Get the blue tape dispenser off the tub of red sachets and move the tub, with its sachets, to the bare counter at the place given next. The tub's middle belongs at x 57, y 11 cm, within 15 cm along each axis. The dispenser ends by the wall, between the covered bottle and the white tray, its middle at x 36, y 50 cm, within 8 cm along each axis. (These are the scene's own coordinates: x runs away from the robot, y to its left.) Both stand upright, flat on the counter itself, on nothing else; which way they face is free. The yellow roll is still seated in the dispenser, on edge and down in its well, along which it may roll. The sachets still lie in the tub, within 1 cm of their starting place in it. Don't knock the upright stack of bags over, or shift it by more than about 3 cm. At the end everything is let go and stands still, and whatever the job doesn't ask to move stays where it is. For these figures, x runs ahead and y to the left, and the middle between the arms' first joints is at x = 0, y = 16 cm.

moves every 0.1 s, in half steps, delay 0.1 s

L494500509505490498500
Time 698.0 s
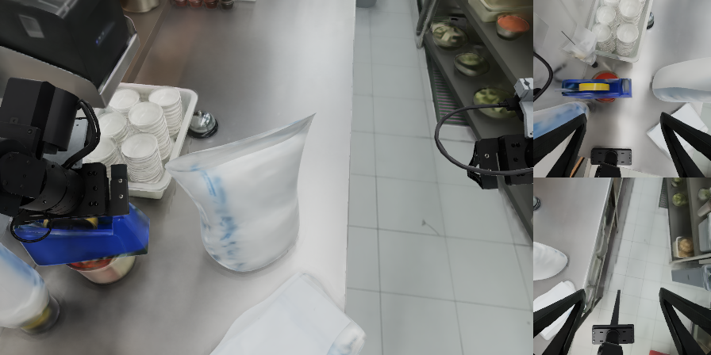C553 R588625347497587550600499508098 L434625334494588547599501512098

L489500517510482496500
L474508528519462490500
L459514533524448488500
L439522534531428489500
L429522538537416489500
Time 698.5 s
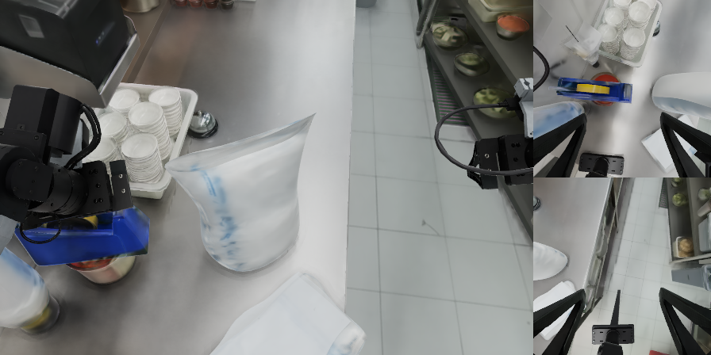C553 R588625347497587550600499508098 L430631338487585551594493535098

L426528535538412492500
L424530532538410496500
L431530526535416499500
L437528522532422502500
L448522516524436503500
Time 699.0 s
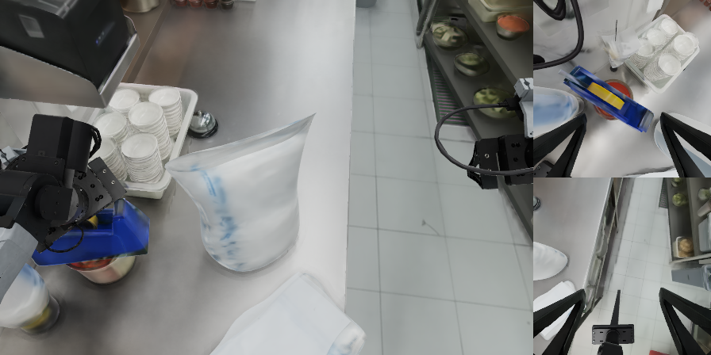C553 R588625347497587550600499508098 L421641341467579552571484569098

L457524511517448505500
L467522506509464506500
L477520499504476506500
L484510498501486507500
L486504497500490506500
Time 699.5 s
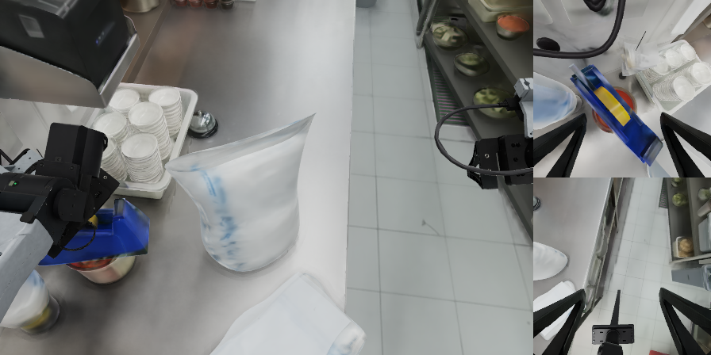C553 R588625347497587550600499508098 L417645343457576549555479581098

L488502497500492506500
L488502497500494506500
L489502495499494508500
L489502495499494508500
L491502496498496506500
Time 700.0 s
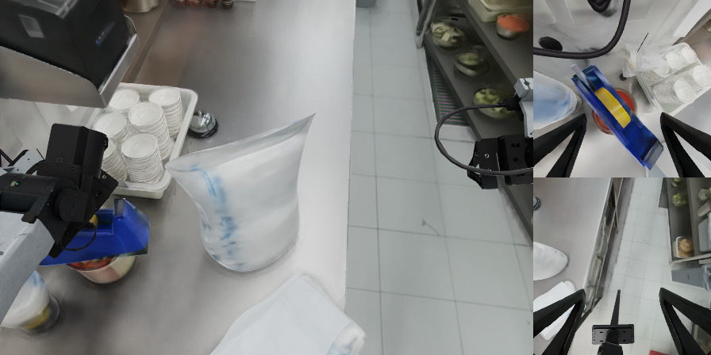C553 R588625347497587550600499508098 L416645343455575549554479582098

L495504496
L497504497
L499502497
hold
hold
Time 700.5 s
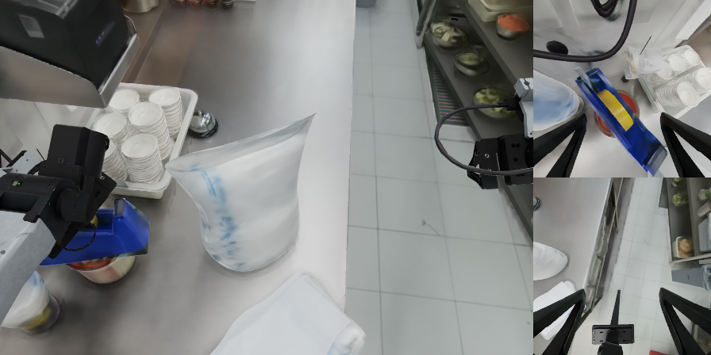C553 R588625347497587550600499508098 L415645343453574548553481582098

hold
L496506494501490498500
L492510493502480496500
L485524490502464494500
L482536491503454493500
L480542490501446492500
L480544490501444492500
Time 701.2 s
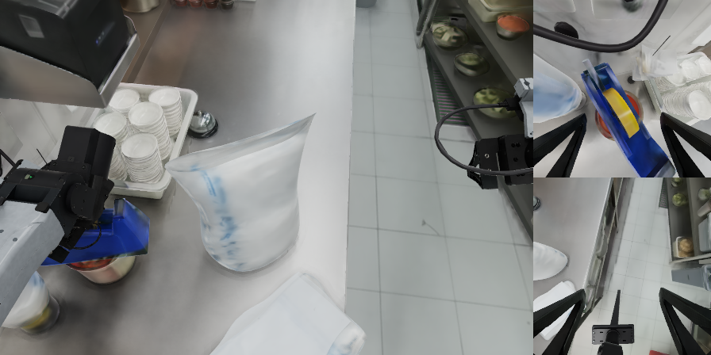C553 R588625347497587550600499508098 L413651342447576537536480591098

L483540489499444491500
L485532490500446489500
L489524491498450488500
L491524490493454486500
L499520491488462482500
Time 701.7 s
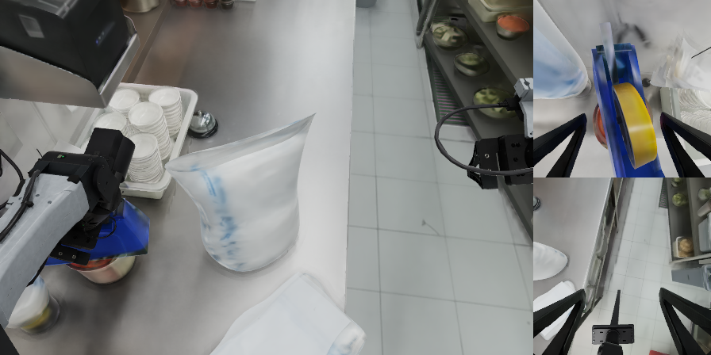C553 R588625347497587550600499508098 L411661342443580516504483599098

L507518492486468477500
L519512495486476471500
L525508497487482469500
L522502500491488475492
L517500500493494480492
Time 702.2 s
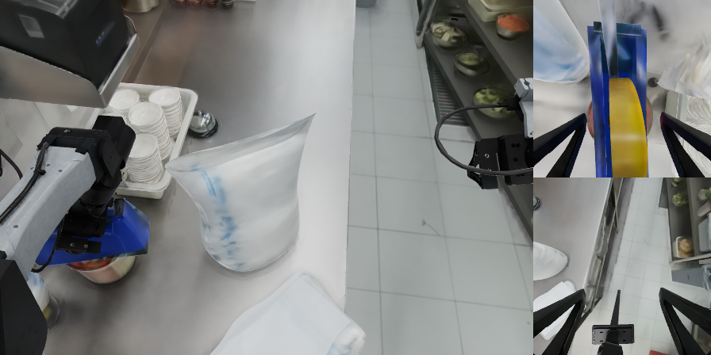C553 R588625347497587550600499508098 L414662345452587506491488599093

L510500496494496487495
L506500491494496489500
L504500491495496491500
L501500492494496493500
L501498492496496494500
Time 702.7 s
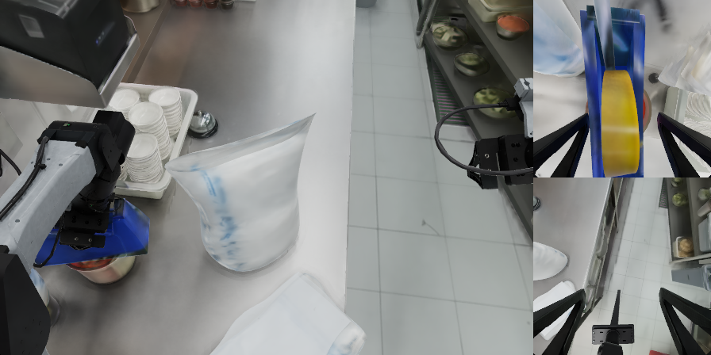C553 R588625347497587550600499508098 L415663345454588506490488599090

L501498492496498494500
L500498494496498494500
L500500494
L502500496
hold
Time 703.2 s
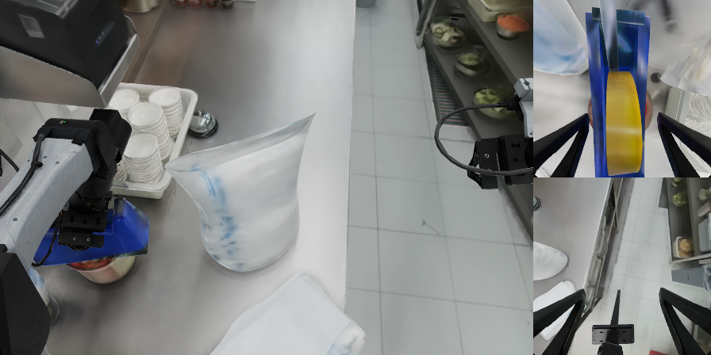C553 R588625347497587550600499508098 L415662344456590504489491599090

hold
hold
hold
L499500502500500500460
L499500502500500500460
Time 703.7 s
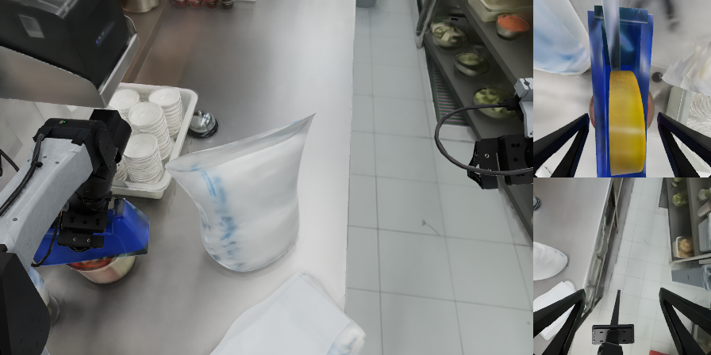C553 R588625347497587550600499508098 L415662344456590503489491599072

L499500502500500500460
L500500506504500502460
L500500506504500502460
L500500506504500502460
L500500506
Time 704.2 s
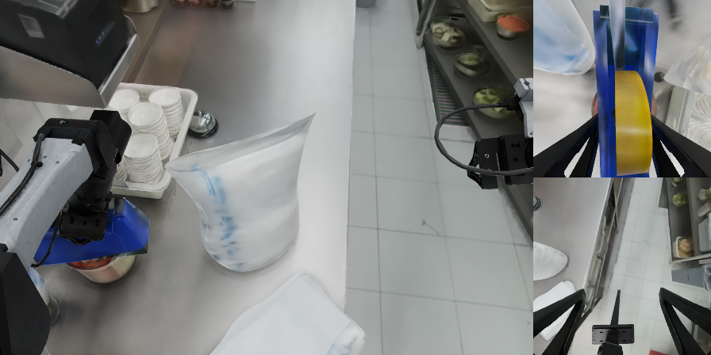C553 R588625347497587550600499508098 L415663344456590502489492599060

L500500506
L500500506
L500500506
L500500506
L498498504
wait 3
R493500501504506502500 L491478507506502507490
R488500504508512501500 L483456510513502512490
R460506499512518503500 L482452512513506512490
R434504493518520503500 L484450513514508512490
R396508484526520506500 L486448514514522512490
R380510482531522508500 L486444514515536510490
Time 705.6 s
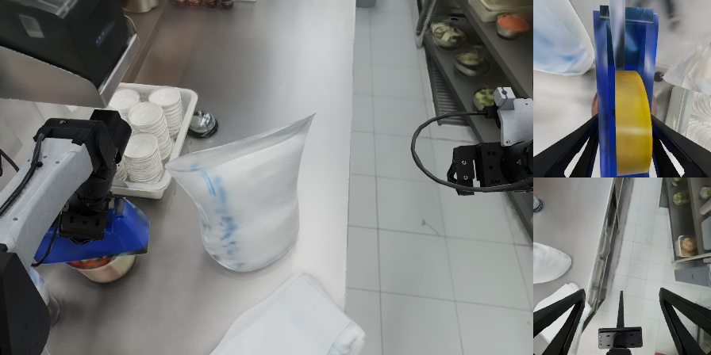C553 R577629345497585553600500506098 L415662344456590503491492599060

R364516479532520511500 L496440516517562511490
R360518484532522513500 L507436516516584513490
R356520487531520515500 L526438493513590512490
R354520488530518516500 L544440477511590509490
R351524489528516516490 L560444470512590507490
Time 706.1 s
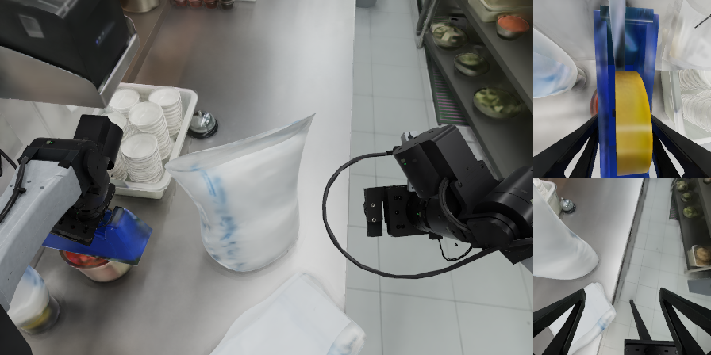C553 R539637335489577563599503513096 L418660342461589526537489592060

R347526488526512515490 L567448469513592505490
R346526487526510515485 L553448481514592503490
R344526486526508515490 L541448491516594504490
R343524488527506513484 L526446495517592505490
R338516490528504516489 L517444494518588503490
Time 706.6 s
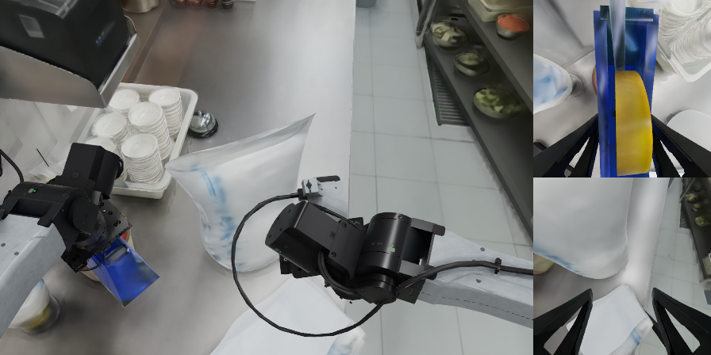C553 R507650329485571569598502518072 L426658334480590539579491561060

R334506495529502518485 L508442475516578502490
R331504496529498518490 L508440458513570501490
R329508502527496518485 L508428432509560499490
R325512505526492515490 L506416410503554497490
R325514516524486516485 L501386416508540497490
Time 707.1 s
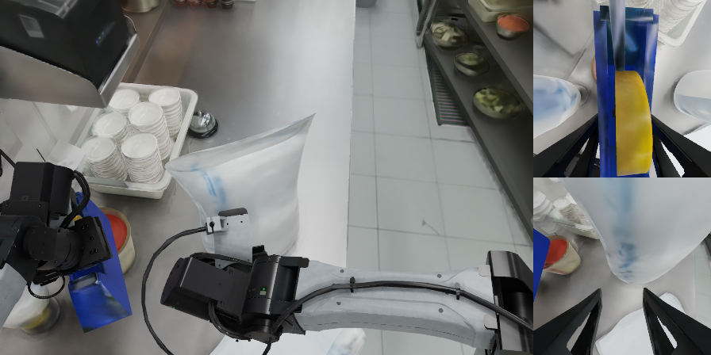C553 R476658327478563575597506524050 L424653323492591540593493535060

R327514523522480515490 L497354434515530495490
R342514538520474515484 L496352466521520496490
R353514548516470513489 L496370483521514496490
R378516561511470511494 L503418488510512496490
R395518574507472509500 L506454491502508494490
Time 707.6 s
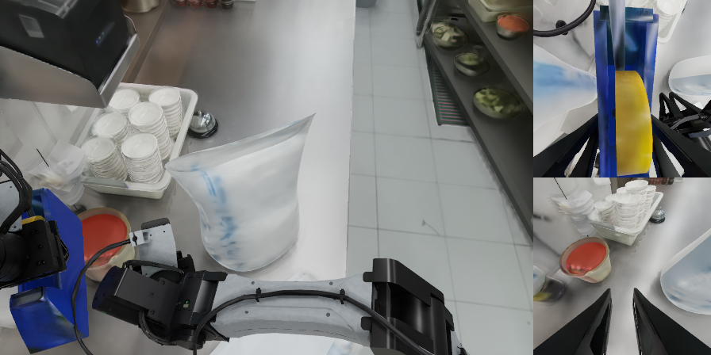C553 R446666332462555574591509540030 L419633314493591541595493531060

R414518579504476506500 L513468494505508493490
R422520576501480503500 L515466500511508494490
R432516567502484501500 L515460506519508495490
R440516562500488500500 L513458512521508496490
R459512548501492498500 L512458513523508496490
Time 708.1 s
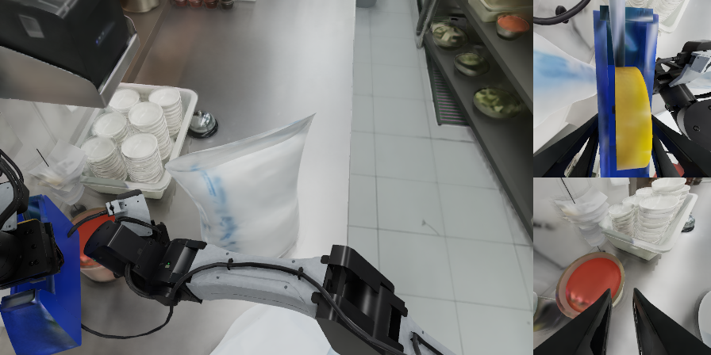C553 R431670350453552571587513548030 L419634312495594535595494530060

R472508538502496501500 L512458513523508496490
R485508520 L512464513520506497490
R493508508 L509474510516504498490
R495508502 L505484509512504498490
R496508500 L503492510506502500490
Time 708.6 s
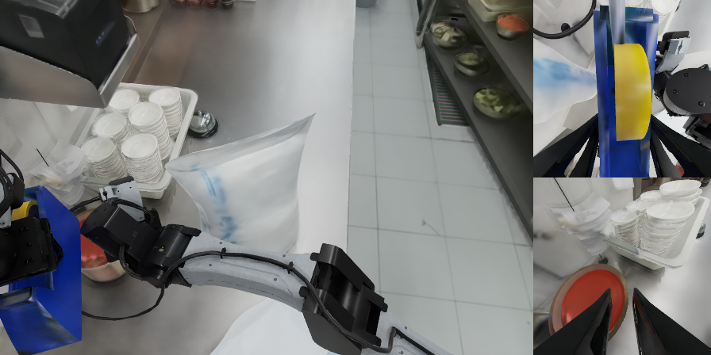C553 R429670354452552571586513549030 L420630312497591541596491527060

R496508500 L500496511
R496508500 L497498507
R496506500 L495498507
R497506501 L497500503
hold
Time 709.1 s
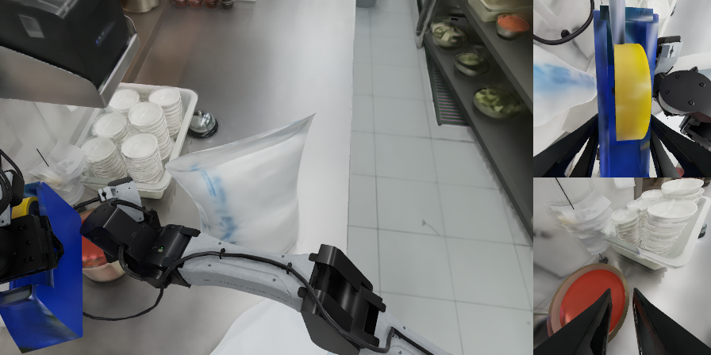C553 R429671354452552571586513549030 L420629313497590543596490527060

hold
hold
hold
hold
hold
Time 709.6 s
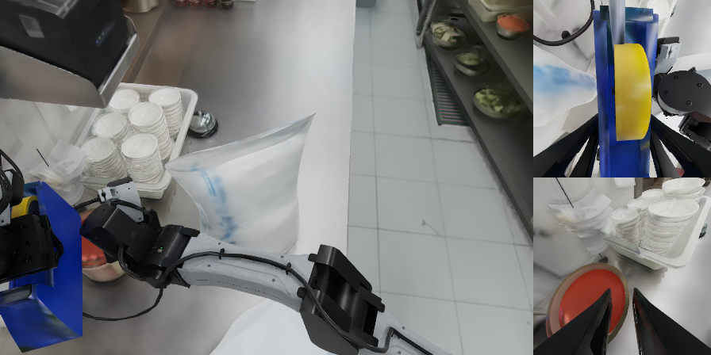C553 R429671354452552571586513549030 L420629313497590543596490527060

hold
hold
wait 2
R495506507499498497500
R492512514498494495500
R486518524497492497500
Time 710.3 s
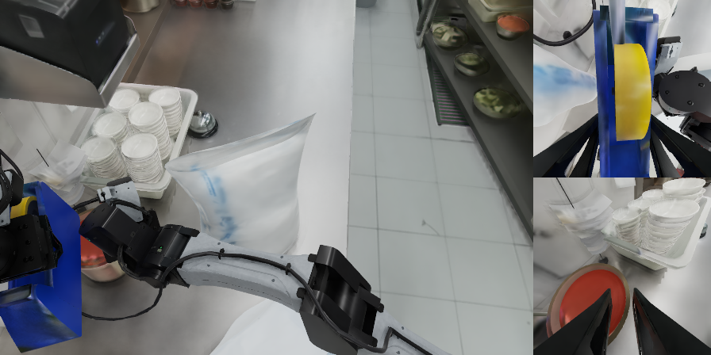C553 R427671355451552570585513551030 L420629313497590543596491527060

R487528532497492497500
R492532529
R499534519497498497500
R500524504
R500510500
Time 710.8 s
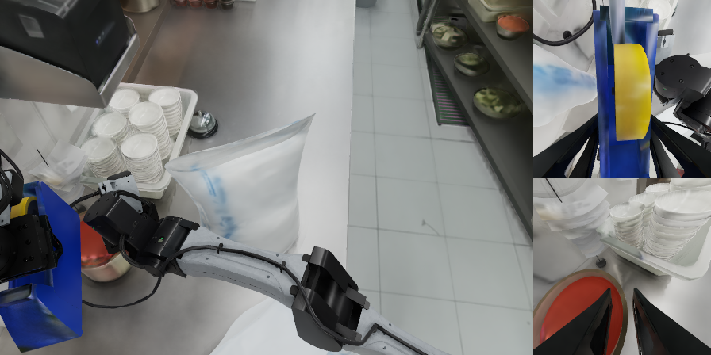C553 R426676360451553569585512551030 L420629313497590543596491527060

hold
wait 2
R499504497500498500492
R499506497500500500492
R501506498500500500479
R501506498500500500483
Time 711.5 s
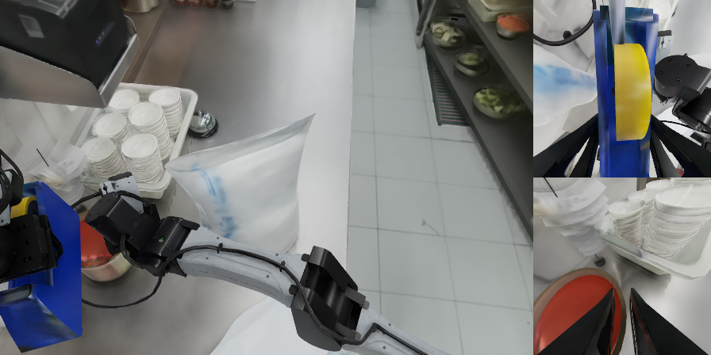C553 R426676360450553569585513552013 L420629313497590543596491527060

R501506498500500500493
R503506499
R504506500
R504506500
R504506500501500498505
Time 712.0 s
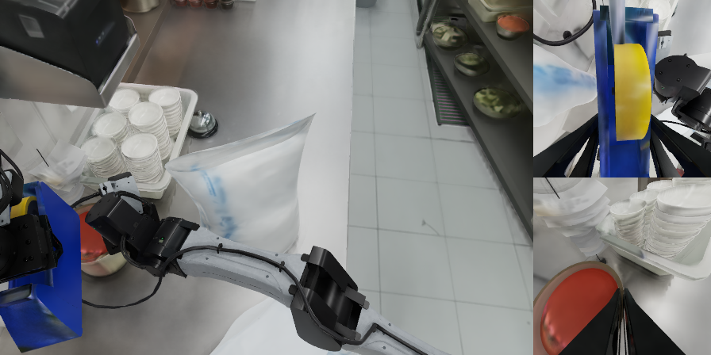C553 R425676360449552569584514552006 L420629313497590543596491527060

R505506498
R505506498
R505506498
R505506498
R505506498
R505506498
R505506498
R505506498
R505506498
R505504498
R504504500
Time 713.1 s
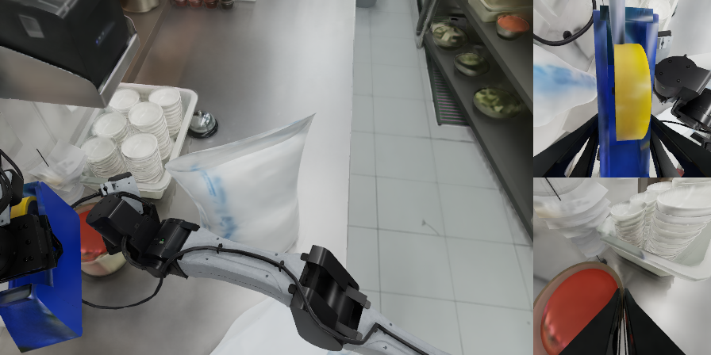C553 R425676360449551569584514552006 L420629313497590543596491527060

R503504499
R503504499
R503504499
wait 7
R503496497501504503500
R505488493501506507500
R518486477503510508500
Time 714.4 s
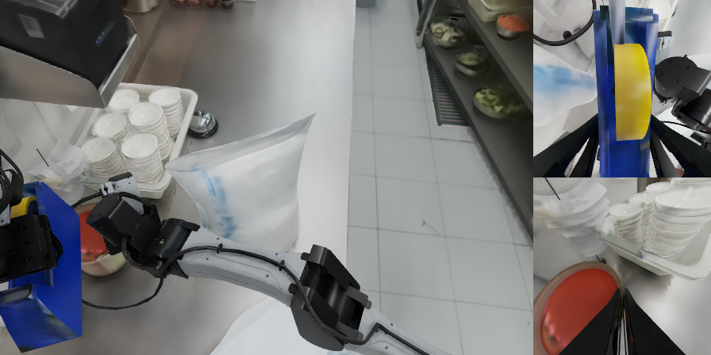C553 R427676359451552570585513551006 L420629313497590543596491527060

R524484462502512512500
R535486441502514512500
R539488425501514513500
R541490415501512513500
R541492411498510514500
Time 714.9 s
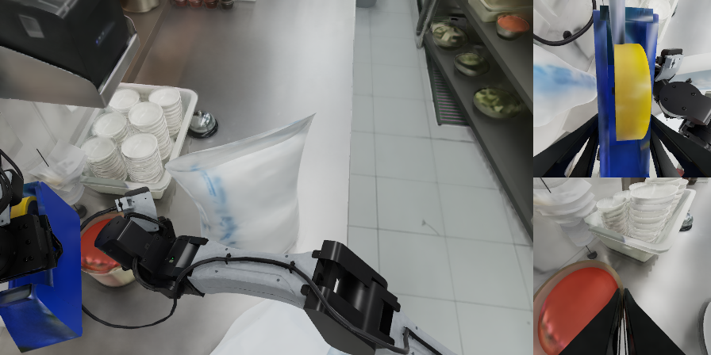C553 R439676350459552575590509543006 L420629313497590543596491527060

R542494413498508514500
R543496416497508514500
R537498424497504514500
R531500433497502514500
R517502448495498511500
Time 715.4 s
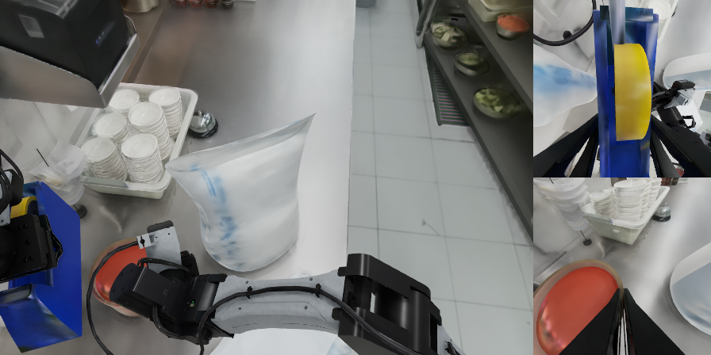C553 R451676334463552577592508538006 L420629313497590543596491527060

R505502461495496511500
R491502475495496511500
R486502481495496511500
R487512480488494504518
R491522475479494498518
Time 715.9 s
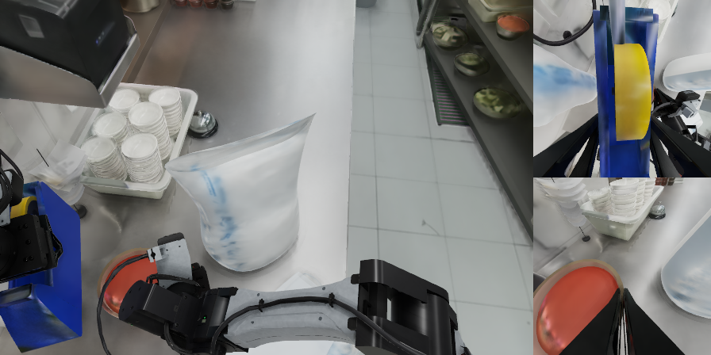C553 R455676332465552578592507538011 L420629313497590543596491527060

R494528472465490490512
R490532466453488488500
R489532469443488486500
R487530478441492487500
R479522487449494492500
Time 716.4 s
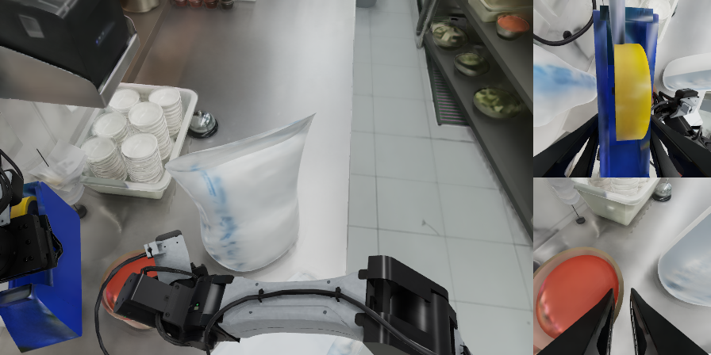C553 R456678328471573561591502541023 L420629313497590543596491527060

R474516496458498498500
R470508501472500506500
R461498506481502514500
R463498507489502517500
R461496506491502518500
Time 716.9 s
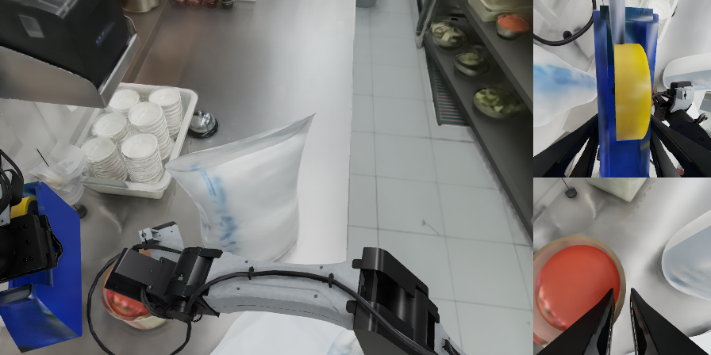C553 R456679327474582551591503542023 L420629313497590543596491527060

R460496508494504519500
R460496508494504519500
R460496508494504519500
R460496508496502520500
R465496507497502518500
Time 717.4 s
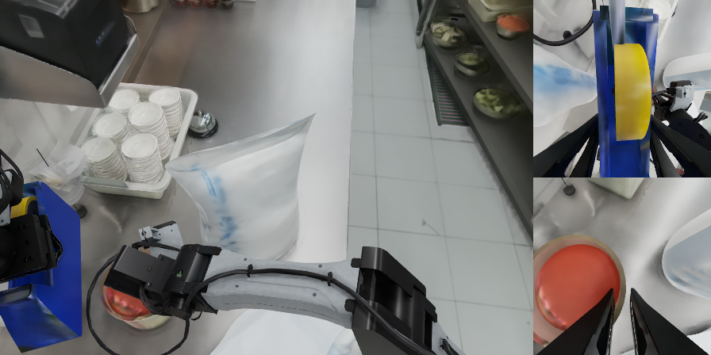C553 R456679327475583550591504541023 L420629313497590543596491527060

R468496504498502516500
R472494504498502514500
R478494502500500511500
R487496501501500507500
R493496501
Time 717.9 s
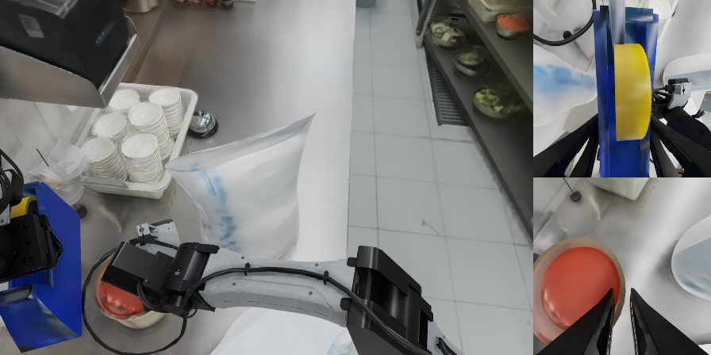C553 R452679328470582549591510540023 L420629313497590543596491527060

R497496501
R502496501
R504496502
R504496502
R504496502
R504496502
R504496502
R504496502
R504496502
R504498502
R504498502
R504498502
R504498502
R500494511
R496492520
R493494523
R489496526
R492502519
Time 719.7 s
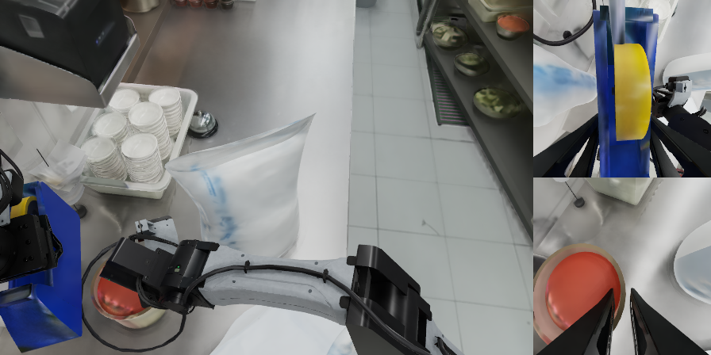C553 R451678331468581550591512539023 L420629313497590543596491527060

R496508509
R497508501498496495477
R497504501500496496477
R497504501499498497491
R497504501499498497495
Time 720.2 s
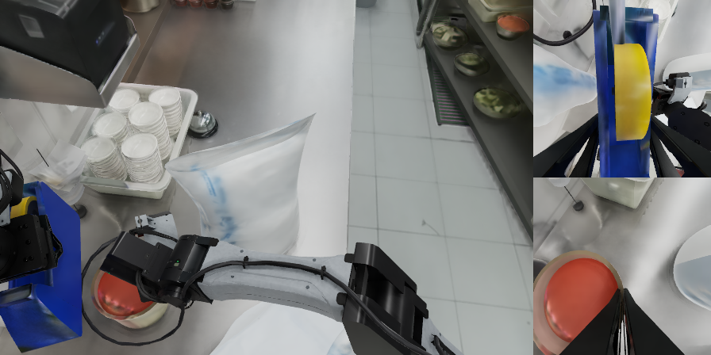C553 R451678332469581550591511539006 L420629313497590543596491527060

R497504501499498497495
R498504499499498497495
R500504500
R501504498
R501504498
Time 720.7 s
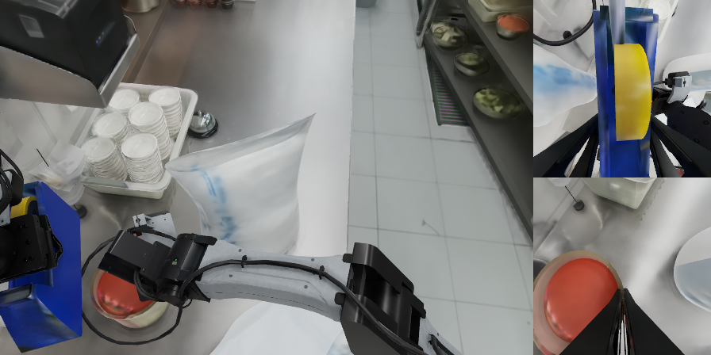C553 R450678332469581550591511540005 L420629313497590543596491527060

R501504498
R501504498
R501504498
R501504498
R501504498
R501504498
R501504498
R501504498
R501504498
R501504498
R501504498
R501504498
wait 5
R495468502501502507495
R488434504504504517495
R495412491504506517495
R504390480505506519495
R525374459507506525495
R544358434508506529495
R576354429509504532495
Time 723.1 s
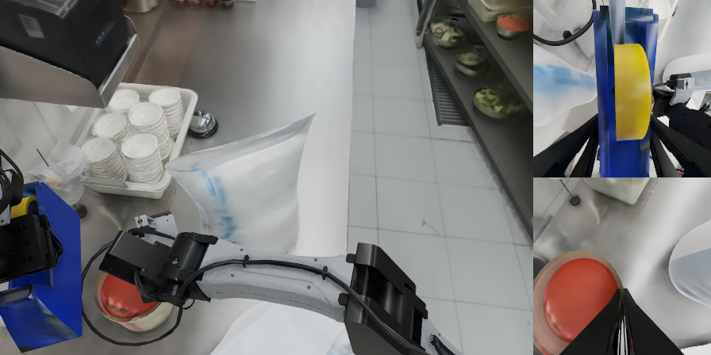C553 R458676325473584547591506541005 L420629313497590543596491527060

R586352442512502535495
R601362479512504539495
R607374507514506540495
R613392524513504538495 L502502512504502500490
R618406535514504536495 L503504520506502500490
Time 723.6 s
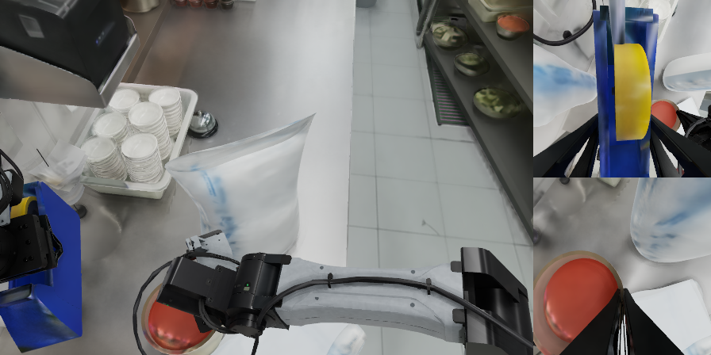C553 R487668317473585545590506543005 L420630313497590542596491527060

R619414535512502533495 L509516541510506502490
R619422531513500531495 L517520559514510502490
R616426523511494531495 L527538578517512500490
R615432521512492529495 L530548590519512501490
R611436524514486529495 L530562601519514501490
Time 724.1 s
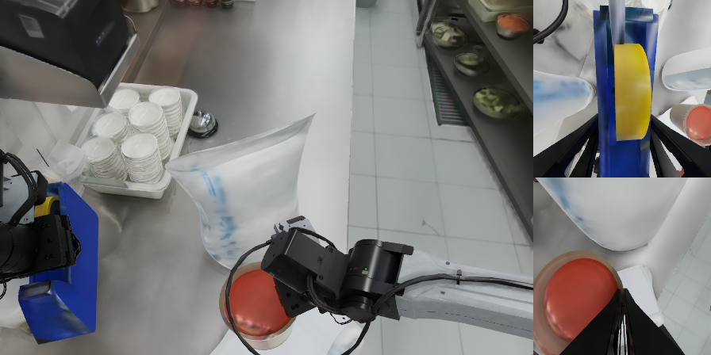C553 R515666321472585544590507543005 L425639320501590543598490519060

R608440526515482528495 L530568607521514502490
R603442550518480525495 L520572610521512502490
R593440570523480524495 L516570610523512503490
R579442603528484522495 L500572606521510502490
R566446624530488521495 L491574602521512502490
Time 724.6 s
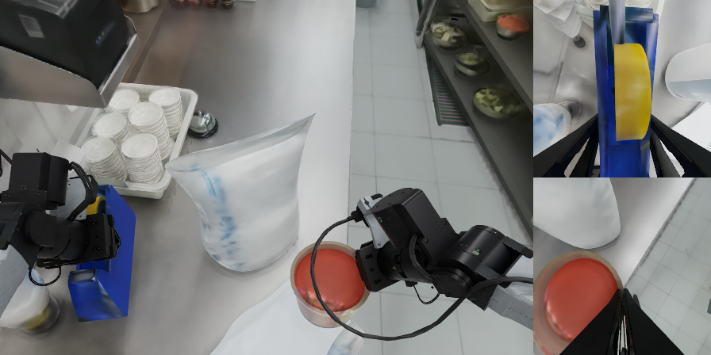C553 R544663332469584545590511542005 L429660334504591541599490511060

R543450645529490518495 L480572587519510501490
R525446663530492516495 L472570575517508500490
R503432680534494518495 L470554557514504502490
R489420688537496519495 L475544546513504501490
R476420687537496519495 L485528537513504501490
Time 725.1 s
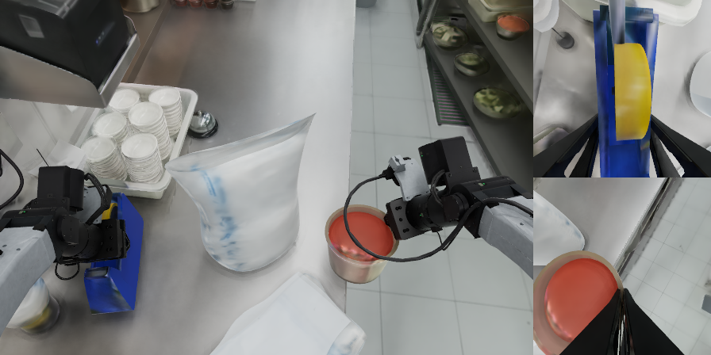C553 R556669358471586541592512538005 L425679343504591540599491509060

R469426682532498517495 L490520530512504498490
R459430675528500516495 L494518526512502498490
R452432671526502515495 L494518521510502497490
R437432660524502514495 L496518516507502499490
R426434651523506513495 L496516509505502498490
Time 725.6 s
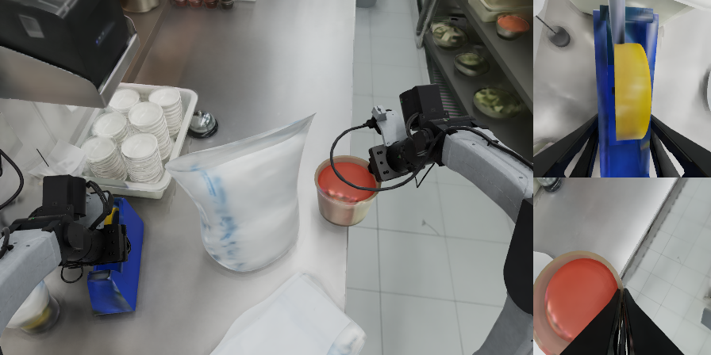C553 R551671393470585544591512539005 L423685344505591541599491509060

R400436634520504515495 L498510510
R381440622520504515495 L498510510
R381442603522504515495 L497508512
R388444590524504514495 L497506512
R416450569524506514495 L497506512505502498533
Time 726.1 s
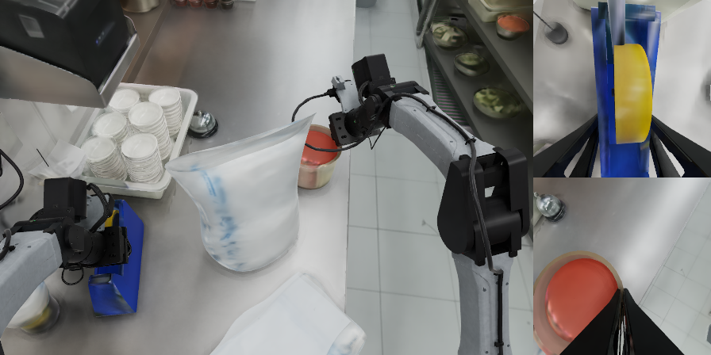C553 R533675412468583545590512541005 L423686344505591541599491509060

R435452558524506514495 L497506512505502498533
R465462538519506512495 L497506512504502500528
R481472527514506508495 L499518487492502499500
R490486515509506504495 L502526475486502498500
R494502509504506500495 L503524471486500498500
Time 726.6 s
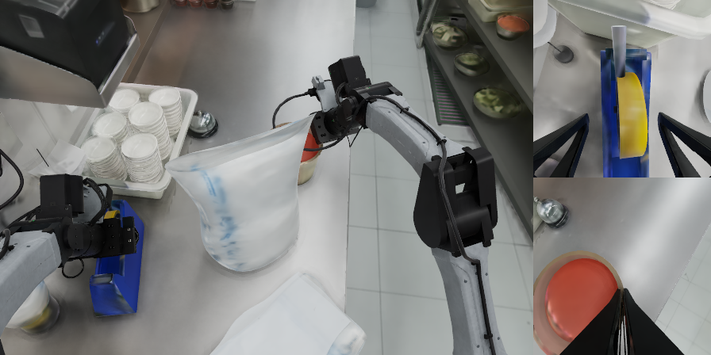C553 R527678416467583546590513541005 L423684349505587549599490507091

R495500507504506502495 L502520473486500498500
R494500509504506502495 L502514479489500500500
R493500506504506502495 L502506486494500500500
R493500506504506502495 L500502494
R495500507504506502495
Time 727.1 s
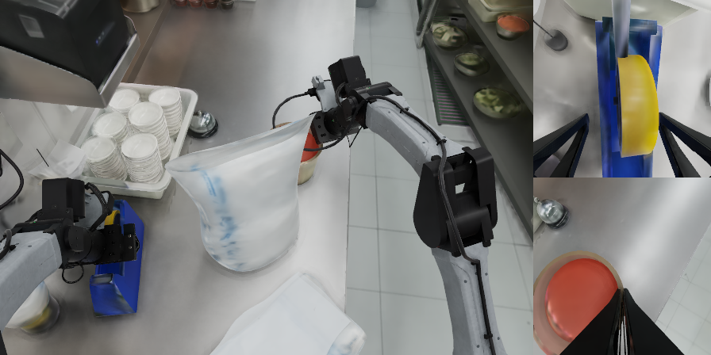C553 R527678416467582546590513541005 L423686346506590543599490508091

R493500506504506502495
R493498506
R496498505
hold
hold
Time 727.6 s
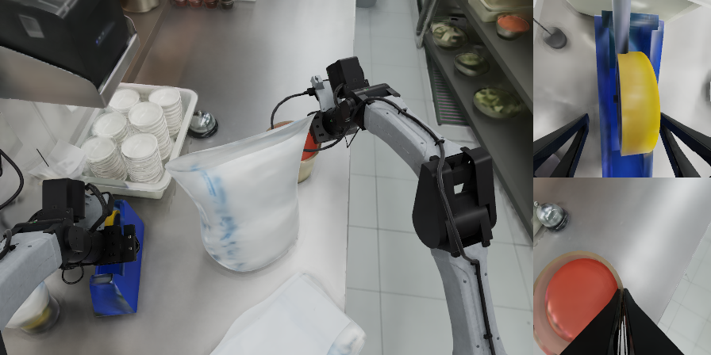C553 R526679417468582548591513539005 L423686346506590543599489508091

hold
hold
hold
R500498500500500500515 L499498502500500500506
R500496500500500500515 L499498502500500500506
R500496500500500500513 L501490487494500500500
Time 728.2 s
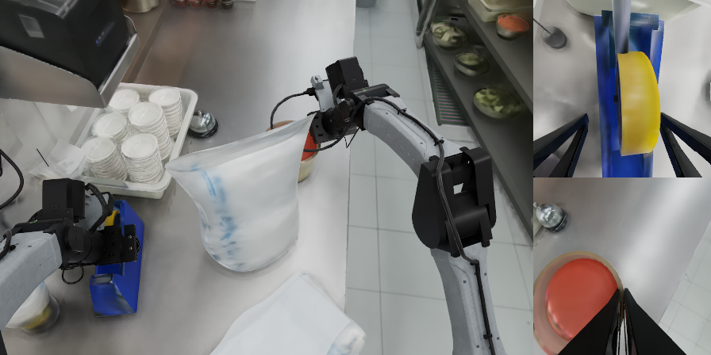C553 R526679417468582548591513539019 L423686346506590543599489508097

R500492500 L503482476487498499500
R501484492498498499500 L507448462485498500500
R504478484494498498500 L509410461488496502500
R512448477494496498500 L512372460495496507500
R516418470494496498500 L518358449497496507500
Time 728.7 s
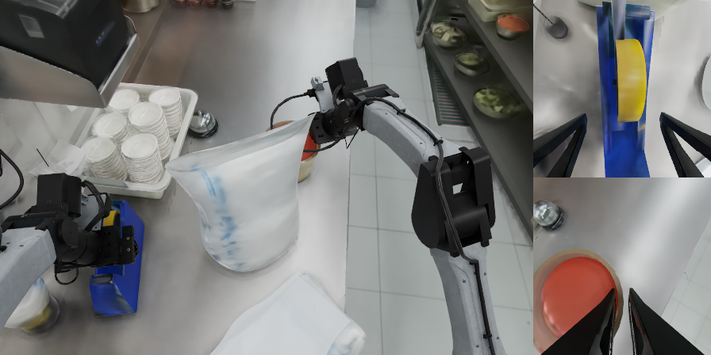C553 R527679416470583546592512538020 L424677341506592538599490509097

R531388465500496500515 L522378446498496510500
R545362458506496502515 L522400446498496510500
R551360454509496504523 L518434460500496506500
R555360455512498507516 L513450477502498505500
R547390465510498506519 L506468490
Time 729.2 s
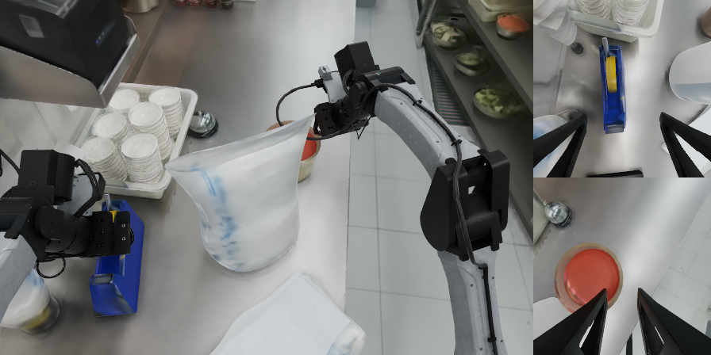C553 R532664410470584546592511538049 L429658334503591542600494506097

R534426470507498505511 L503476497
R517456479503496503505 L500480500
R510468480 L499480502504496502500
R508464486503496503500 L498480504506496502500
R507462488505496504500 L500484504506496502500
